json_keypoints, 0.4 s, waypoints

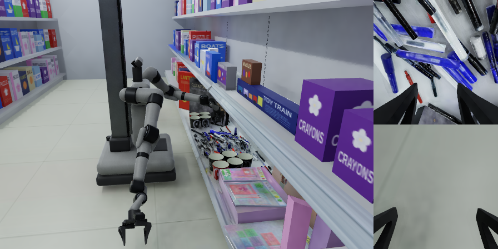R 17 -779 -47, 3 -76 -65, -96 -21 21, 89. L 617 226 112, 23 16 -96, -96 19 -20, 45. Base. Camera 120 -1769 850, 11 93 -34, 99 -12 0
{"right": {"points": [14.1, -687.6, 30.8, 69.5, -767.7, -58.1, -35.0, -790.7, -35.2]}, "left": {"points": [589.8, 207.2, 226.9, 586.1, 232.3, 105.3, 648.1, 220.0, 118.0]}, "base": [0.0, 0.0, 0.000]}

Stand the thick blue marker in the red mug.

{"right": {"points": [14.0, -687.6, 30.8, 69.3, -767.7, -58.1, -35.3, -790.5, -35.3]}, "left": {"points": [589.7, 207.4, 226.7, 585.2, 232.6, 105.0, 648.5, 220.1, 117.8]}, "base": [19.9, 4.7, 0.001]}
